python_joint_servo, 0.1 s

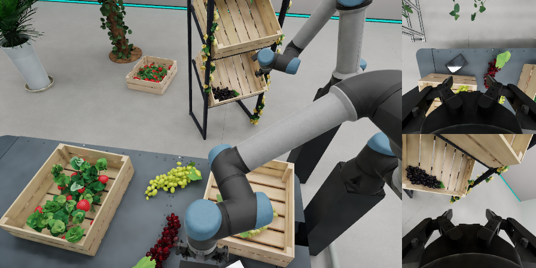R joints -198 -71 140 -161 -136 36, 352 -406 314, -19 -70 -69, -75 -35 56, 85. L joints -156 -54 84 -120 -90 -67, 577 652 343, 0 0 -100, 100 2 0, 85. Camera 549 861 1123, 10 -66 -74, -99 -15 0
right.servo_j([-3.447, -1.246, 2.447, -2.805, -2.378, 0.632])
right.gripper.move(0.085)
left.servo_j([-2.729, -0.934, 1.459, -2.092, -1.572, -1.174])
left.gripper.move(0.085)

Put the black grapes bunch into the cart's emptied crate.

right.servo_j([-3.527, -1.018, 2.298, -3.059, -2.213, 0.473])
